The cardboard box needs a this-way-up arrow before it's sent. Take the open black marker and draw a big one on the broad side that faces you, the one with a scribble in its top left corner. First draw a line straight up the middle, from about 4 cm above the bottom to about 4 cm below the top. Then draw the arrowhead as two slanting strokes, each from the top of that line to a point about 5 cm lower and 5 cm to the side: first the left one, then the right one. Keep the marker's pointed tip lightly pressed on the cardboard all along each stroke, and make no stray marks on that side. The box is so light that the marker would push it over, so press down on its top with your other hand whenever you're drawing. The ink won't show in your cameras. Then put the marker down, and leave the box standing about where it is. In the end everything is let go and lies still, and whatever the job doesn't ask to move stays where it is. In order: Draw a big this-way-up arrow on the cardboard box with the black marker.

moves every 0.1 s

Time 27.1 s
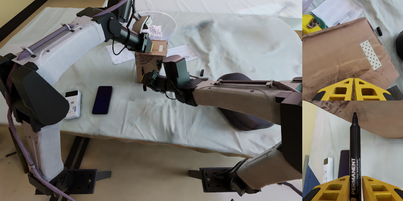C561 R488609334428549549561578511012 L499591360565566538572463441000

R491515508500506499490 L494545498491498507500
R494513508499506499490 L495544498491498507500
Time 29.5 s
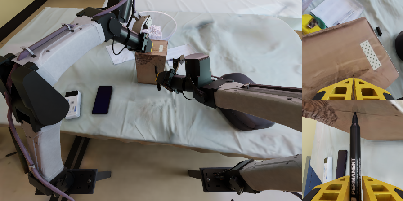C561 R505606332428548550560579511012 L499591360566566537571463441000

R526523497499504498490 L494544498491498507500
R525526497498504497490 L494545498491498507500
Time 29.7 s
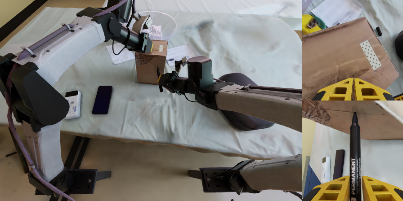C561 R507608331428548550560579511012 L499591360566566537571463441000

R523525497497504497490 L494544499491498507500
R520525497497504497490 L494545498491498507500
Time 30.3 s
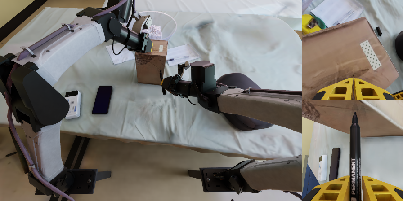C561 R510611329428549549561579511012 L499591360566566537571463441000

R496502466 L496533500494499505500
R497501465 L497521501497499503500
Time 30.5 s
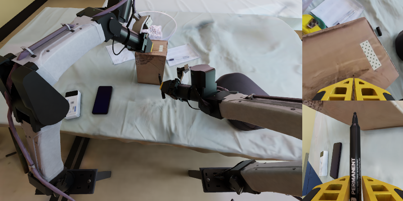C561 R509611324427548548560579512012 L499591360566566537571463441000

R499505479 L499503501502499501500
R501508493498502499490 L500486501506500498500
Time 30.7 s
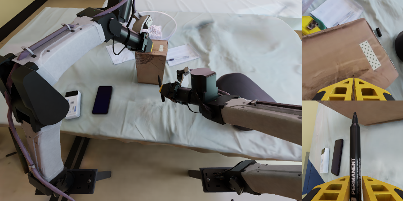C561 R508610321426548548560579513012 L499591361566565538571463440000

R502509499498502499490 L499488500505499498500
R502509498497502499490 L498490499503499499500
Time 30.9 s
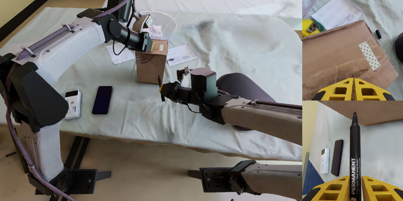C561 R508610321427548548560579513012 L500590361567563539571463439000

R502509497497502499490 L497491498
R502508498 L497491498
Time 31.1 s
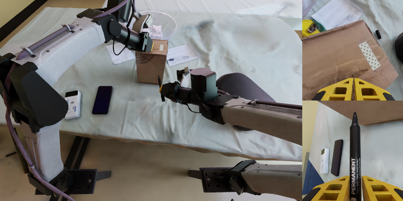C561 R508610321427548548560579513012 L500590361567563539571463439000

R502508497 L497491498
R502508497 L497491498
R501508497 L497491498
R502508497 L497491498
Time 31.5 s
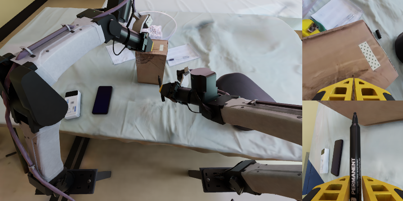C561 R508610321427548548560579513012 L500590361567563539571463439000

R502508498 L497491499
R502508498 L498491500
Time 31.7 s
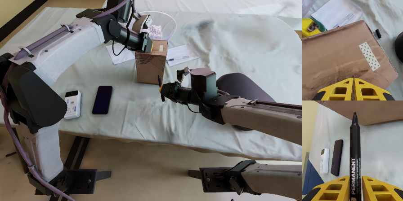C561 R508610321427548548560579513012 L499590361566564539571463440000

R502508497 L499491500
R501508497 L499491500
R502508497 L499491500
R500511495499502493490 L490471496504499499500
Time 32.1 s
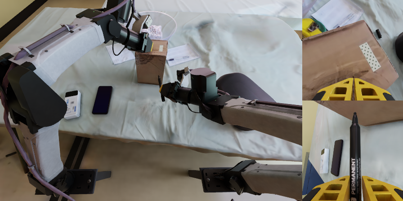C561 R508610321427548548560579513012 L499590361566564539571464440000

R499514492500502486490 L482451493505498499500
R499522490502501476490 L462446481503493503500
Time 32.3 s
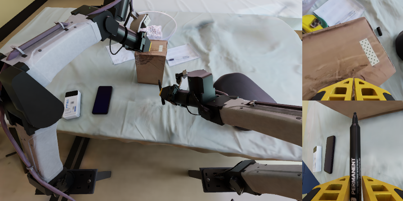C561 R509615318432557546567574509012 L496587358564566539573464442000

R499522494506500470490 L448445474503487506500
R501521499510499466490 L437453466504485508500
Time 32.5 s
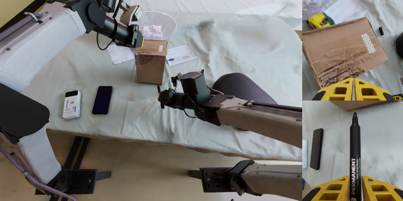C561 R507619316440566545577563511012 L487578353559568544578467446000

R504523501511498464490 L433468462502484510500
R507524502511496463490 L431486462499484511500
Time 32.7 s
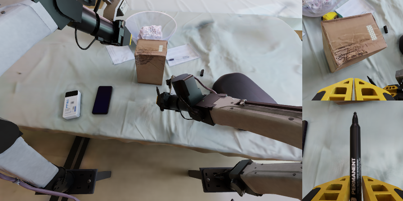C561 R507624315451575545587547515012 L477572346553570549583471452000

R507523503511495463490 L430495463498484512500
R507521504511494463490 L430498463497485512500
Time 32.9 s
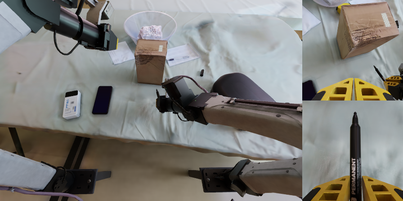C561 R507628314464581546593530521012 L465572339544574551588475460000

R507520504511492463490 L430496462497486512500
R510526502509494471490 L431494461498487512500
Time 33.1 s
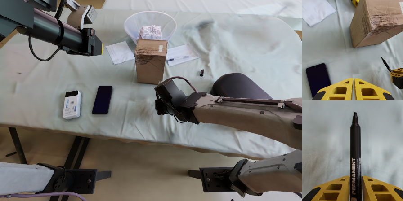C561 R507633314476585547596513526012 L454571332535578552593479469000

R512532499507497480490 L432494460497487512500
R511529498505499488490 L433495460496488511500
